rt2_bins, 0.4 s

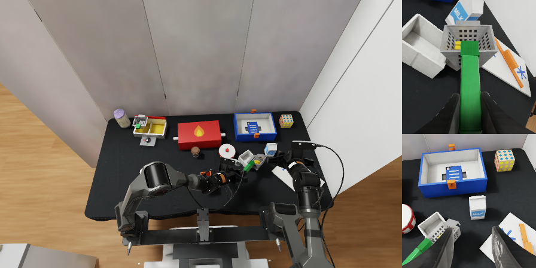R 202 -332 271, 76 -7 -64, -10 -99 -1, 32. L 196 -185 109, 39 -79 -47, -51 -61 61, 18. Camera -199 -4 1042, 55 1 -83, -3 -100 -3

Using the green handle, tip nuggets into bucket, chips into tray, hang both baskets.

0 128 128 128 128 128 128 175 134 133 126 94 172 129 255
